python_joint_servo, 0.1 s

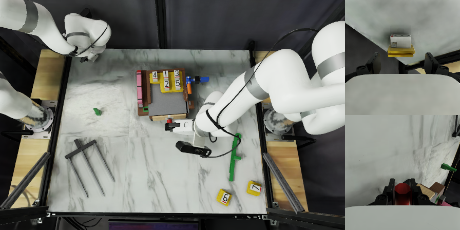R joints 8 11 -39 -138 21 52, -45 -51 59, 16 71 -68, -6 70 71, 22. L joints 43 6 -41 39 52 -133, 323 332 61, 32 46 -83, -83 56 0, 75. Camera -317 -66 991, 33 1 -94, 1 -100 0
right.servo_j([0.138, 0.189, -0.681, -2.413, 0.361, 0.901])
right.gripper.move(0.022)
left.servo_j([0.748, 0.106, -0.710, 0.689, 0.901, -2.324])
left.gripper.move(0.075)

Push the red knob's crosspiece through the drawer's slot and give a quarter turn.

right.servo_j([0.119, 0.190, -0.684, -2.438, 0.353, 0.912])
right.gripper.move(0.018)
left.gripper.move(0.076)
